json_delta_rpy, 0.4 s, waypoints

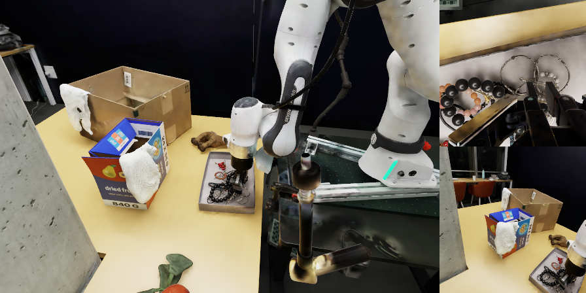R 467 99 40, 1 0 -100, 11 99 1, 17. Camera 404 752 683, 17 -80 -57, -98 -21 0

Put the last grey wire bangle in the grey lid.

{"arm": {"position": {"x": 8.2, "y": -78.5, "z": 60.8}, "rotation": {"roll": -0.3, "pitch": 0.7, "yaw": 2.7}, "grip": 0.19}}
